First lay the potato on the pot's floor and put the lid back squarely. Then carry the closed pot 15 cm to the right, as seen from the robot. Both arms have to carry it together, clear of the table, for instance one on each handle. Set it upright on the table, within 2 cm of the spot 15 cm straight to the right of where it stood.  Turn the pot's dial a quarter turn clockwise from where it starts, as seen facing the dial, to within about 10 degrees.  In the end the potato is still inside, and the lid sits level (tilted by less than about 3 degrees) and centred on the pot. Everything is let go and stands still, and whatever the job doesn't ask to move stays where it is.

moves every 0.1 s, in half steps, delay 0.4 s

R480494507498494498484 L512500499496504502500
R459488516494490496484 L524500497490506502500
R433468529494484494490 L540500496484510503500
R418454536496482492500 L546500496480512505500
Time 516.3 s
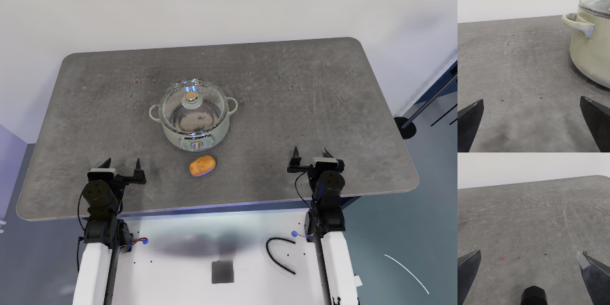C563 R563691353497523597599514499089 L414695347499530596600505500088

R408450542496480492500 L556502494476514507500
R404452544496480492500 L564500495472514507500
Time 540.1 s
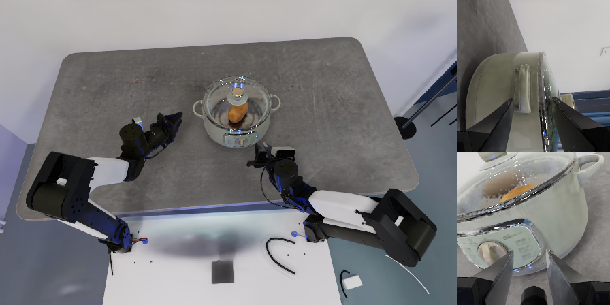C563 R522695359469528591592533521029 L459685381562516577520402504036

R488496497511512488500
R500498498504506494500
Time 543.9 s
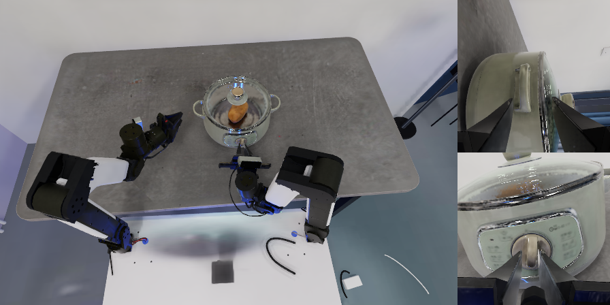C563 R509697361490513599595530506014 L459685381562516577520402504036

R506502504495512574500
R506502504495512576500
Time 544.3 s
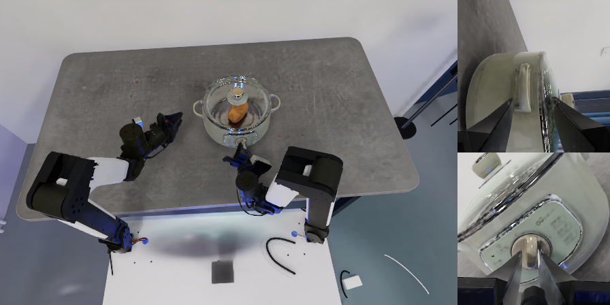C563 R509697361490513599572570498014 L459685381562516577520402504036

R506502502493510568500
R506502502496508552500
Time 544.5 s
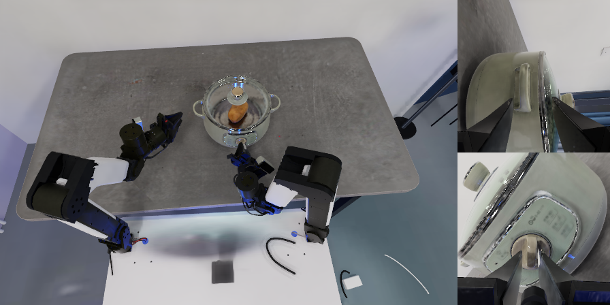C563 R509697361491512599549587494013 L459685381562516577520402504036

R506502504496506538500
R506502504499504520500
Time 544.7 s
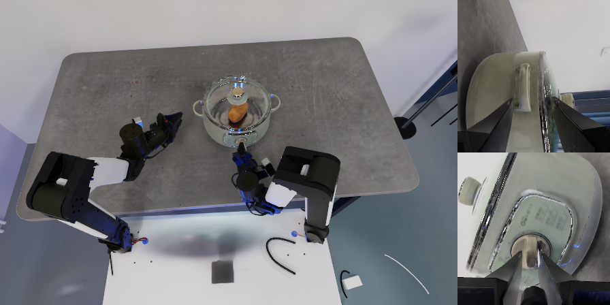C563 R509697361491512599533594492013 L459685381562516577520402504036

R506502504500504508500
R504500502
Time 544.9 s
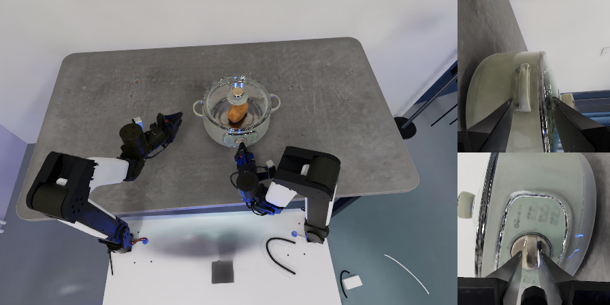C563 R509697361491512599513599489013 L459685381562516577520402504036

R506500504
R506502504
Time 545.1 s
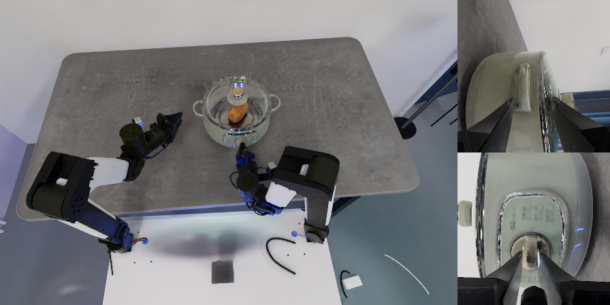C563 R509697361490512599502599488013 L459685381562516577520402504036

R506502504
R506502504
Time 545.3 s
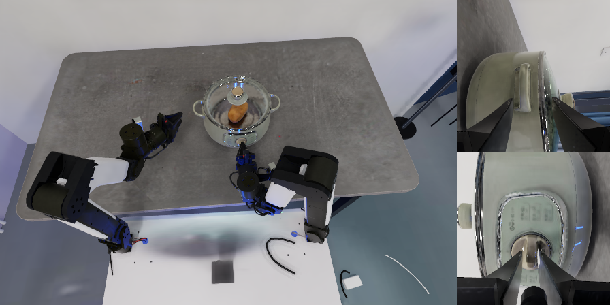C563 R509697361490512599500599488013 L459685381562516577520402504036

R504500502
R504500502500502498516
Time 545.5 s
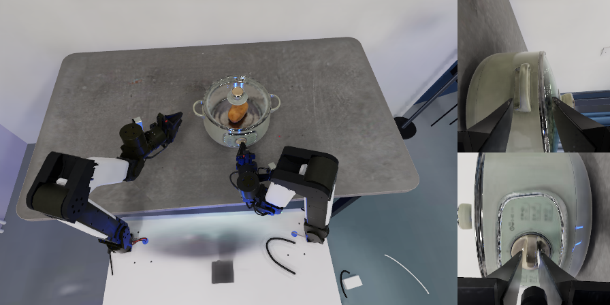C563 R509697361490512599500599488013 L459685381562516577520402504036

R506502502500502498516
R502502502500500498510
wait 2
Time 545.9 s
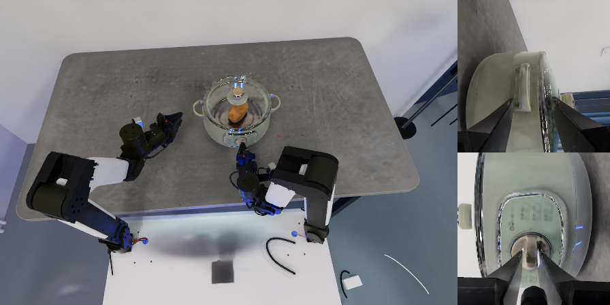C563 R509697361491512599500599488015 L459685381562516577520402504036

R496500498
R496500498
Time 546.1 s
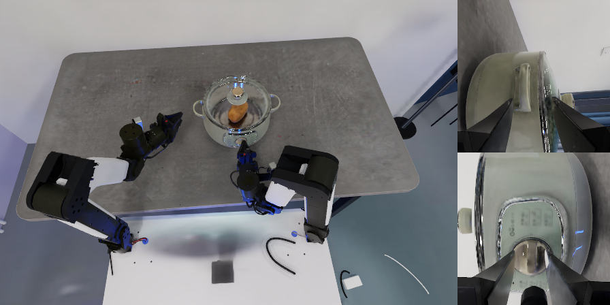C563 R510698362493512599500599488027 L459685381562516577520402504036

R499496482
R500494464
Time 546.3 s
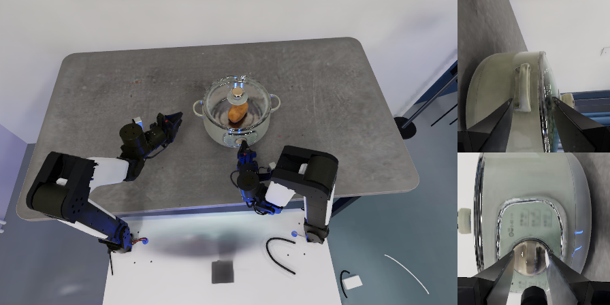C563 R510698362493512599500599488028 L459685381562516577520402504036

R506486448
R511480440
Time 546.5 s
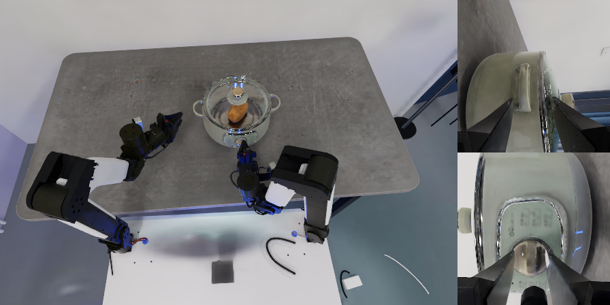C563 R510698362492512599500599488028 L459685381562516577520402504036

R512482448
R512488462
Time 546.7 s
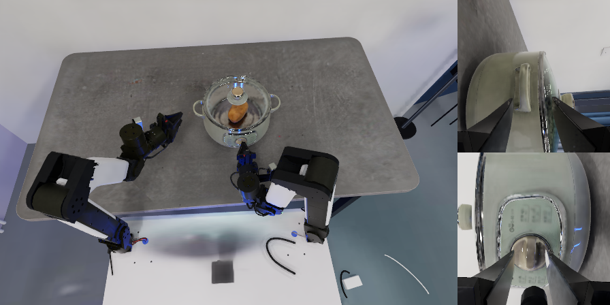C563 R509697358490512599501599488028 L459685381562516577520402504036

R509496480
R508500494
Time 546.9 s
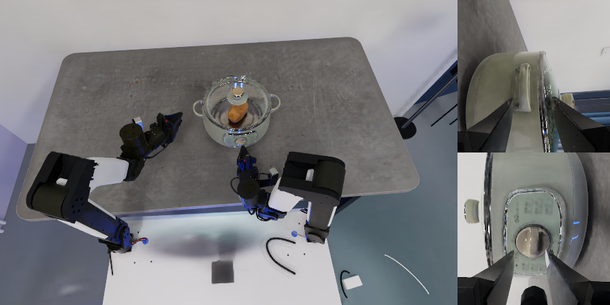C563 R509695353489511599500599489028 L459685381562516577520402504036

R506500500
R504498500
